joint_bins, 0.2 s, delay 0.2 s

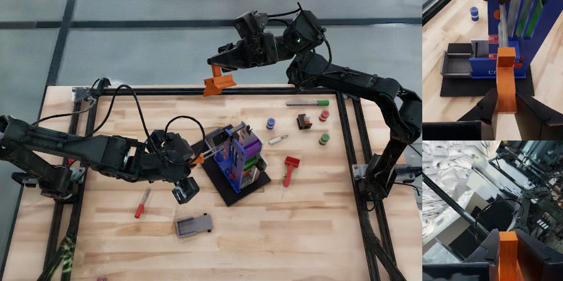R joints -33 101 85 43 -55 76, 140 8 473, -40 88 27, 46 45 -76, 13. L joints -10 86 71 -40 -26 -32, 10 71 227, 35 -60 -72, -86 -52 1, 13. Camera -310 11 1041, 43 1 -90, 0 -100 -1

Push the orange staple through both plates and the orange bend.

125 134 122 127 120 128 0 128 128 128 128 128 128 0
